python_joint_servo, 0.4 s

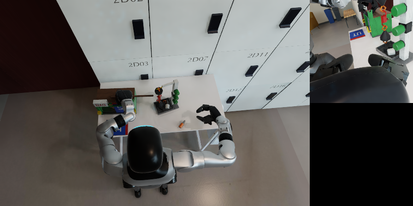R joints 2 -80 17 17 62 4 25, 269 -276 143, 11 97 -23, 96 -17 -23, 27, tips -15 68 127, -16 103 124, -50 44 58. L joints -62 30 -70 9 53 69 -46, 378 120 127, -2 17 -99, 100 -2 -2, 4, tips 6 79 119, 8 89 125, 46 41 54. Camera -126 -34 1085, 46 -1 -89, -7 -100 -2
right.servo_j([0.030, -1.401, 0.302, 0.300, 1.087, 0.067, 0.440])
right.gripper.move(0.027)
right.move_thumb(-0.015, 0.068, 0.127)
right.move_index(-0.016, 0.103, 0.124)
right.move_middle(-0.050, 0.044, 0.058)
left.servo_j([-1.084, 0.515, -1.230, 0.164, 0.920, 1.203, -0.808])
left.gripper.move(0.004)
left.move_thumb(0.006, 0.079, 0.119)
left.move_index(0.008, 0.089, 0.125)
left.move_middle(0.046, 0.041, 0.054)

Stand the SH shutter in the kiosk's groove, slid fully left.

right.gripper.move(0.034)
right.move_index(-0.016, 0.102, 0.124)
left.servo_j([-1.036, 0.608, -1.176, 0.120, 0.881, 1.134, -0.754])
left.gripper.move(0.000)
